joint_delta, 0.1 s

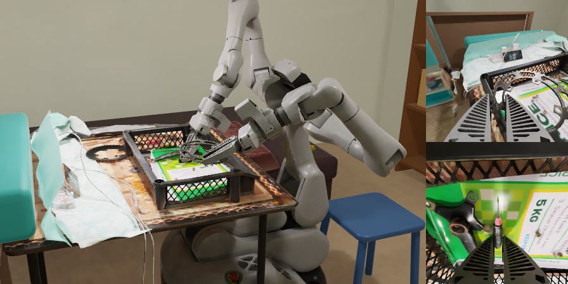R joints 104 -8 -134 -141 32 -4 35, 389 -24 31, 50 -1 -87, 2 100 0, 17. L joints 118 68 -97 -130 -119 76 10, 421 323 163, 79 -32 -53, -38 -92 -1, 30. Camera 879 1625 720, -32 -88 -34, -94 34 0

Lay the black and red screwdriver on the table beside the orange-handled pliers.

R503495500503499506505491 L500500500500500500500470
